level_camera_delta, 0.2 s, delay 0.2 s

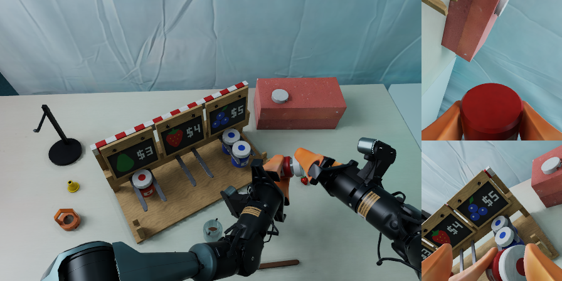R 194 508 336, -49 29 82, 73 65 21, 63. L 151 581 356, 48 11 87, -39 -86 32, 46. Camera 746, 0 80 60, 100 0 0

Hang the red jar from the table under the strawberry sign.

R499503497499499502501 L488479510482489463455
